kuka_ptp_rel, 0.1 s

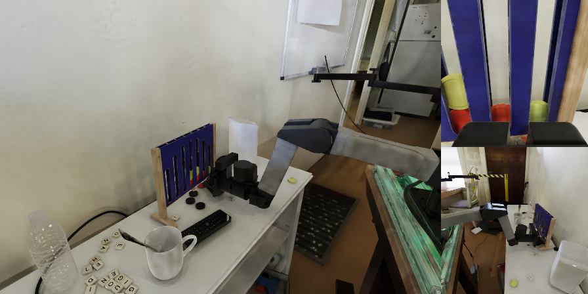R joints -6 172 98 72 12 1, 635 -106 15, 95 -32 -4, -32 -95 0, 0. Camera 318 567 504, 32 -85 -41, -94 -35 0

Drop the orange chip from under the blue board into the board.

PTP_REL {A1 0.07, A2 0.06, A3 0.00, A4 0.06, A5 0.18, A6 0.01}
